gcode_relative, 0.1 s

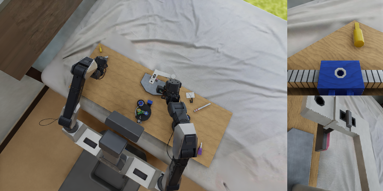R 466 -58 282, 58 36 -73, 77 7 64, 34. L 450 477 30, 48 52 -71, 73 -69 0, 42. Camera 148 -81 1229, 20 11 -97, 49 -87 0

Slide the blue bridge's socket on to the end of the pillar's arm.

T1 G91 G1 X0.0 Y0.0 Z0.0 A0.0 B0.0 C0.0 S32.1
T2 G91 G1 X0.1 Y0.2 Z0.4 A-0.1 B-0.1 C-0.4 S0.0
